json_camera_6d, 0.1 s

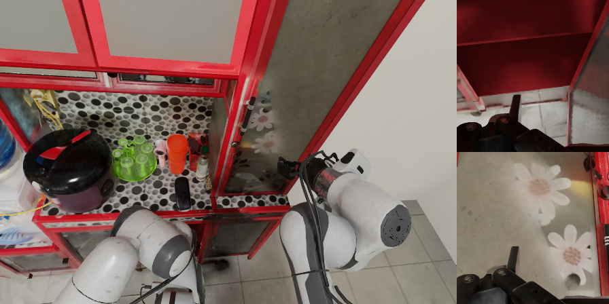R 185 19 742, -26 -30 92, -97 7 -25, 87. L -231 571 1171, -9 -16 98, 99 10 11, 88. Camera 1095, 17 -61 -78
{"right": {"position": [0.185, 0.019, 0.742], "rotation": [-0.014, 0.951, 0.308, -0.965, 0.068, -0.252], "gripper": 0.087}, "left": {"position": [-0.231, 0.571, 1.171], "rotation": [0.118, -0.981, -0.153, 0.989, 0.103, 0.105], "gripper": 0.088}}

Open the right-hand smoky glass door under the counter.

{"right": {"position": [0.185, 0.019, 0.742], "rotation": [-0.013, 0.951, 0.308, -0.965, 0.068, -0.252], "gripper": 0.088}, "left": {"position": [-0.216, 0.571, 1.181], "rotation": [0.152, -0.975, -0.161, 0.985, 0.136, 0.105], "gripper": 0.088}}
